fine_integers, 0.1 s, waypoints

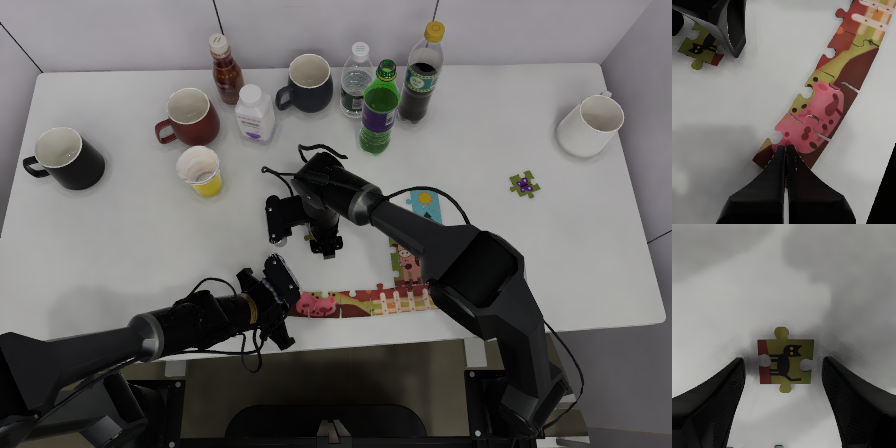R 295 3 17, -1 0 -100, 99 17 -1, 63. L 165 62 14, 27 -45 -85, -85 -53 1, 0. Camera -3 -2 848, 35 -3 -94, -2 -100 2
29475,290,1671,-20251,-23998,116,6267,16487,6191,1418,24311,-13471,6827,0

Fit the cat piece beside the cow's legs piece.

29588,394,1151,-20248,-24006,122,6172,15903,7201,619,24759,-13439,6202,0
